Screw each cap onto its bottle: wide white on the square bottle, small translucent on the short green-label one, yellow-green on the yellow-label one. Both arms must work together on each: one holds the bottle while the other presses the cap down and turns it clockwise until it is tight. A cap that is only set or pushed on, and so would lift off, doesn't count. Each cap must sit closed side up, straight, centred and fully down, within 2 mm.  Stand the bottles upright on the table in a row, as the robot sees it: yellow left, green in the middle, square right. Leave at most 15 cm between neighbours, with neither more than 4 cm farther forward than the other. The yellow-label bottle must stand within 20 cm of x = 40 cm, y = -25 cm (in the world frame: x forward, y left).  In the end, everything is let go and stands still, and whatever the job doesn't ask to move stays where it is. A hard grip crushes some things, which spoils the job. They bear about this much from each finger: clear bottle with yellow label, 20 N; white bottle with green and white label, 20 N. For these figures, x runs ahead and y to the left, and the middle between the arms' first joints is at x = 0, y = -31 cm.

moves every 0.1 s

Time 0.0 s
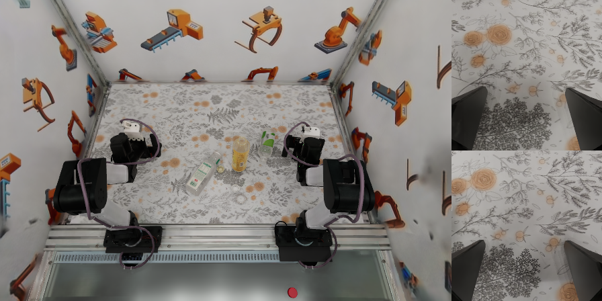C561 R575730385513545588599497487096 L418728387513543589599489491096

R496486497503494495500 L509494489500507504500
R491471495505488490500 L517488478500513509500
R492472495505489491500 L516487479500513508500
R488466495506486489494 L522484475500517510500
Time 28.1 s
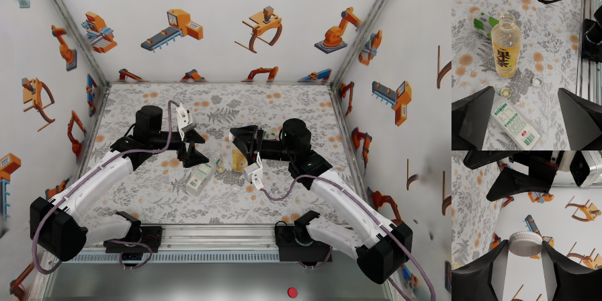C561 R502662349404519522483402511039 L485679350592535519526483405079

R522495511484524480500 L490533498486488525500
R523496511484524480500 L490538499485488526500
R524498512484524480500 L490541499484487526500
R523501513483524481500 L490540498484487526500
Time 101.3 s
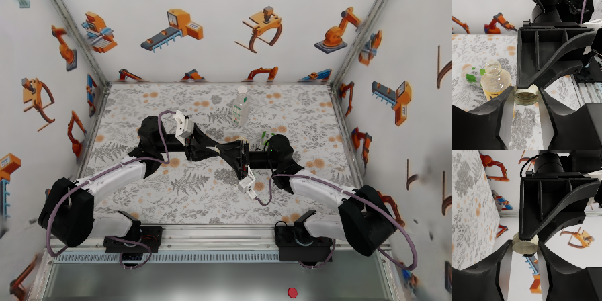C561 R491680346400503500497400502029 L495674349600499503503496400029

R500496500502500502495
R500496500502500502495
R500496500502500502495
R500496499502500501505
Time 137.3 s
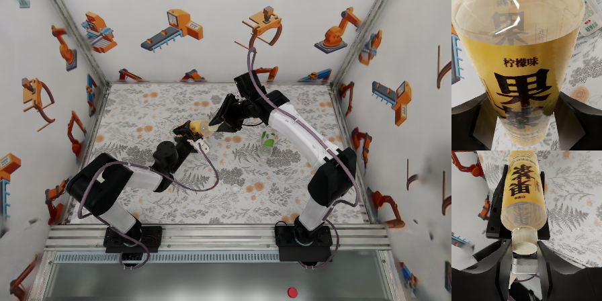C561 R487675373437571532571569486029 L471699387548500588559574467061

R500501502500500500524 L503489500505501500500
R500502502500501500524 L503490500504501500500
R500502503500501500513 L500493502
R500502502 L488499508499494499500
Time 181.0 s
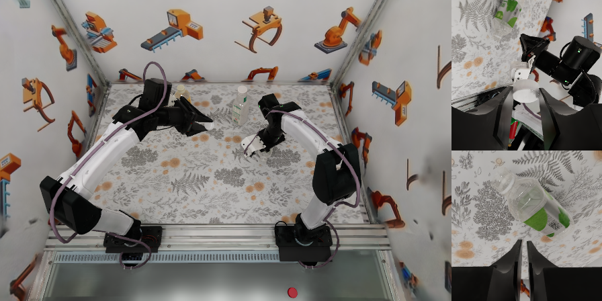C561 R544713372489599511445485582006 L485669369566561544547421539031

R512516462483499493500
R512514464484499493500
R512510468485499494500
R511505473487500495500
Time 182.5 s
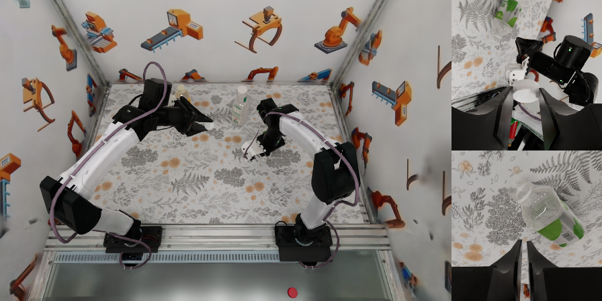C561 R545716367492600504443492582006 L485669369566561544547421539031

R509502479491500496500
R507502482492500497500
R507502484493500497500
R506501485493500497500
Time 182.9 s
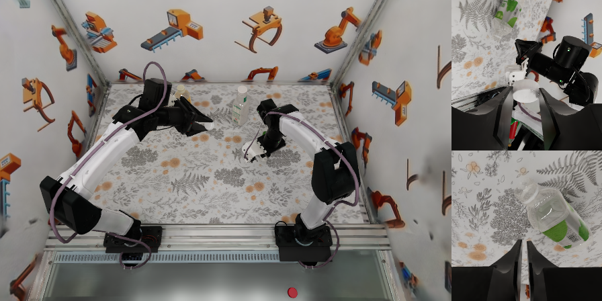C561 R545716366493600502443494582006 L485669369566561544547421539031

R506501485493500498500
R506501486494500498500
R506501486494500498500
R505501487494500498500
R505501487494500498500
R505501487494500498500
R505501487494500498500
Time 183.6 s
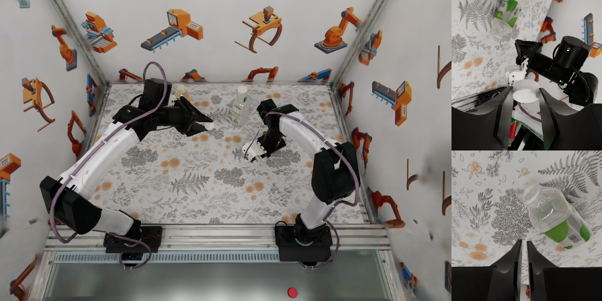C561 R545716366493600501443495582006 L485669369566561544547421539031

R505501487494500498500
R505501488495500498500
R503501491496500499500
R502500495
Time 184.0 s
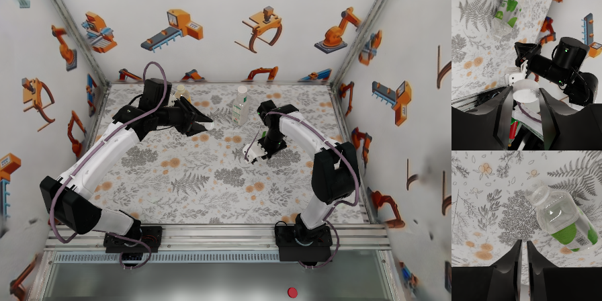C561 R546716363494600497443499582006 L485669369566561544547421539031

R502500496
R501500497
R501500498
R501500498
R502515498
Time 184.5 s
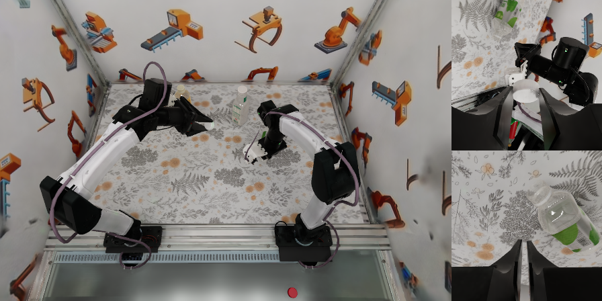C561 R547717363495600496443500582006 L485669369566561544547421539031

R503530498499499500500
R502528500
R498529509503499502500
R495530515506499503500
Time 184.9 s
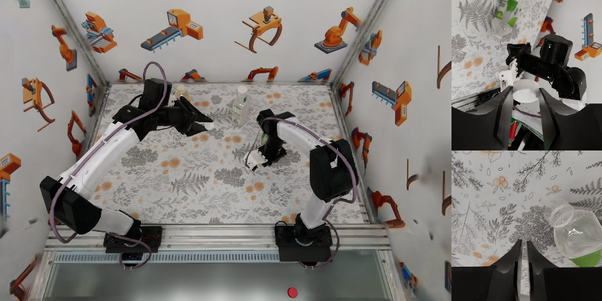C561 R548726359497600491443506582006 L485669369566561544547421539031

R490531515506497503500
R485528516506496503500
R475516519507493503500
R467507519507491503500
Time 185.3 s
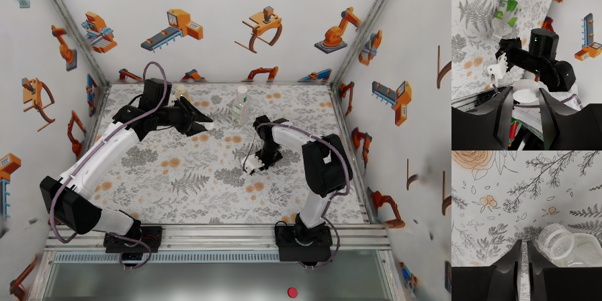C561 R545734359498600490439506579006 L485669369566561544547421539031

R463502519506490503500
R463497524506491503500
R463493530507492504500
R464493530506492504500
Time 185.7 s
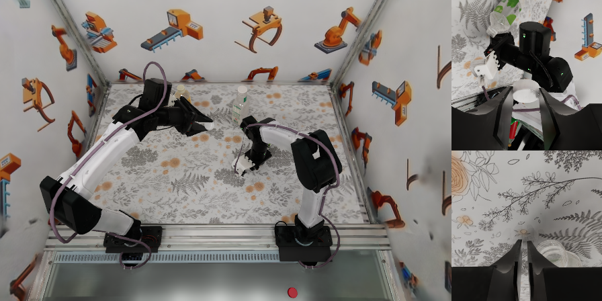C561 R535736363498600492432505573006 L485669369566561544547421539031

R467494528505493503500
R470495527503494502500
R478495521502496502500
R485495515502497501500
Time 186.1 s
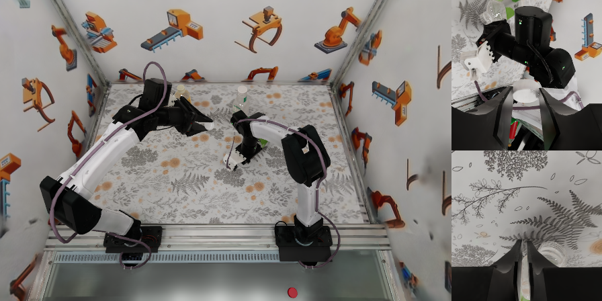C561 R527736370496600494428501569006 L485669369566561544547421539031

R494482507
R497469504
R502459507501500501500
R507454508501502501500
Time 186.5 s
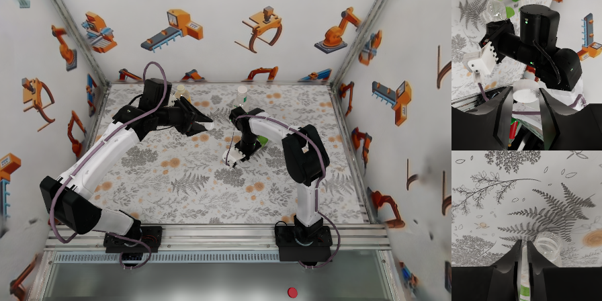C561 R526731371497600493427503568006 L485669369566561544547421539031

R514457515502504501523
R520461520502506501523
R526468527503508502534
R528475531502509501523
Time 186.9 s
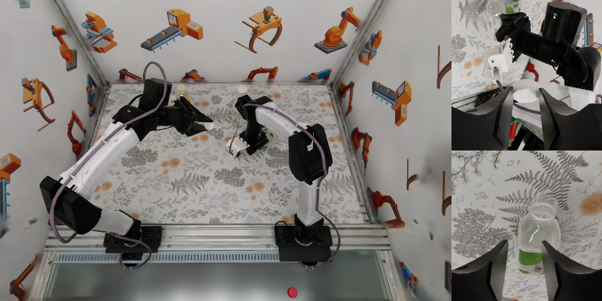C561 R532722377496600494432501573045 L485669369566561544547421539031

R527482530501508501533
R523489527500507500523
R519494520499506500511
R512495513499503500500
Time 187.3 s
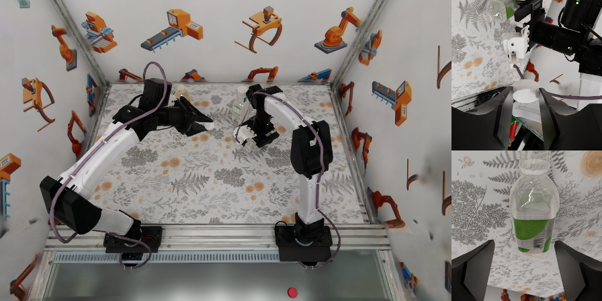C561 R538720385495600495439501579073 L485669369566561544547421539031

R509493512500503500522
R509493512501503500522
R509493514501503500511
R510494513501503500500
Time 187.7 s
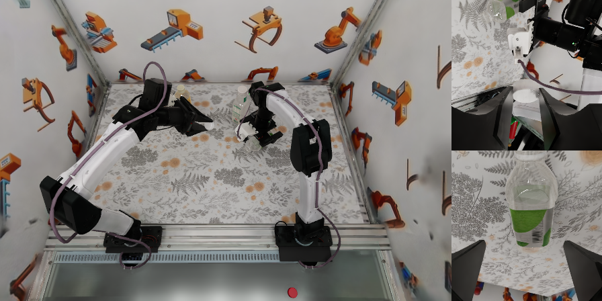C561 R540719387495600495440501580095 L485669369566561544547421539031

R510494513501503500500
R510494512
R510494512501503500500
R509495511
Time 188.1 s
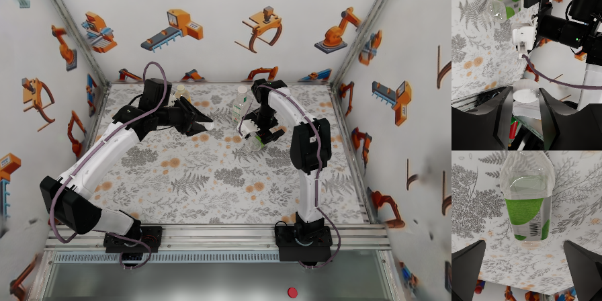C561 R542718389495600495442501582095 L485669369566561544547421539031

R507495509
R505496507
R504495506
R503496506
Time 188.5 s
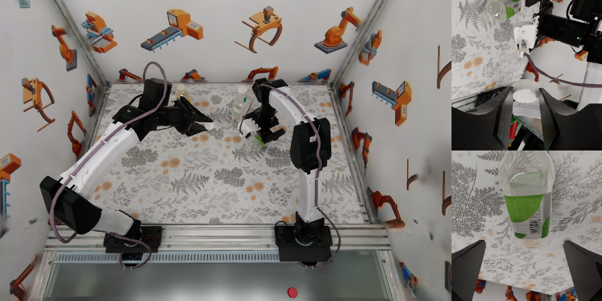C561 R543718390495600495443501582095 L485669369566561544547421539031

R503496506
R503496507
R503496507
R503495507
R503495506
R503495506
R503496506
R503496506
R503496506
R503496506
R503496506
R503496506
R503497504
R502499502
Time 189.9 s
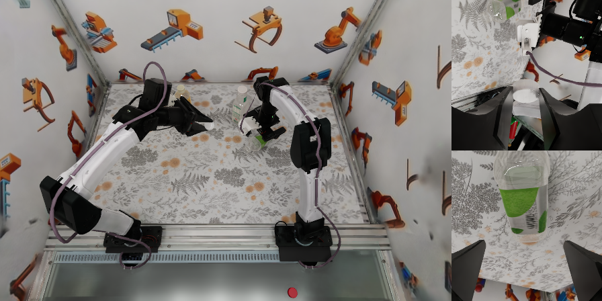C561 R543717391495600496444500583095 L485669369566561544547421539031

hold
hold
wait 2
R499513501500496500496
R498524501500493500500
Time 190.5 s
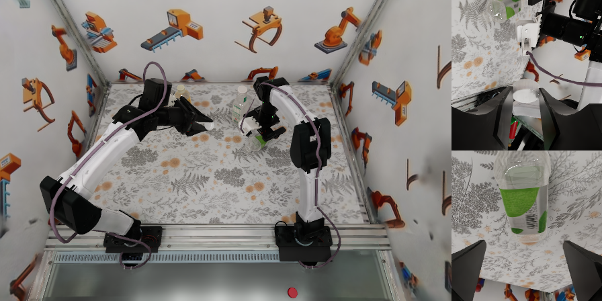C561 R543718391495600495442501582093 L485669369566561544547421539031

R498527500500493500500
R497530502501494500492
R496527505502495501495
R495525506503495501495
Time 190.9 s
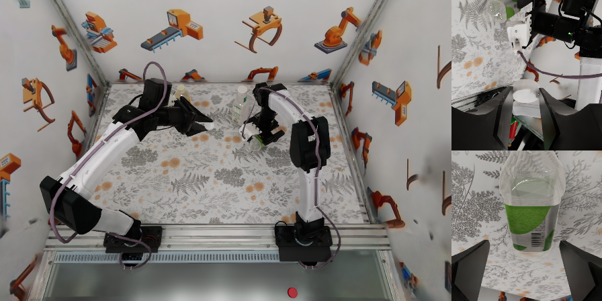C561 R544725390496600493438503578085 L485669369566561544547421539031

R495522506503496501500
R495520505503497501495
R495518505503498501492
R496517503503499501492
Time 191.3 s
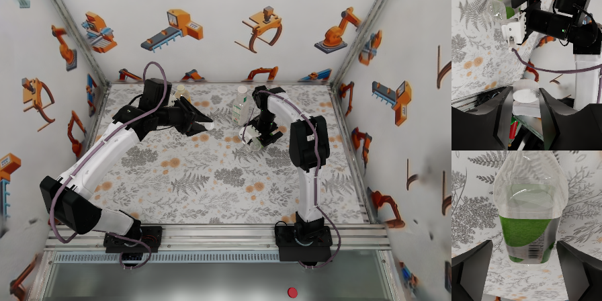C561 R544729391496600493436502577076 L485669369566561544547421539031

R496518503502499501495
R496518502
R495516502
R496514501
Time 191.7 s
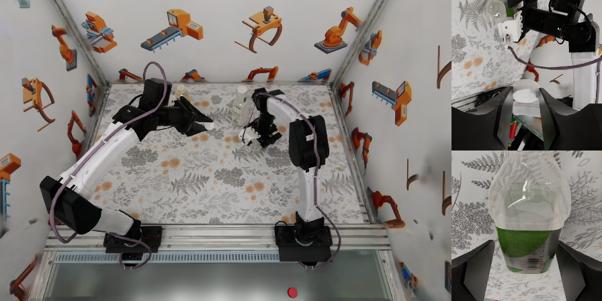C561 R544732391496600493436502577073 L485669369566561544547421539031

R496511501
R496509501
R496508501
R496509500
